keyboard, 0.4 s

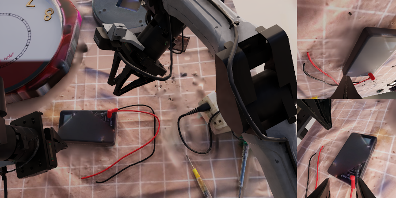R -101 606 348, -68 52 -51, -44 27 86, 31. L -211 641 234, 35 90 26, -23 -19 95, 0. Camera 716, -6 89 46, 100 6 0

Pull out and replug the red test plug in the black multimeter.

esc
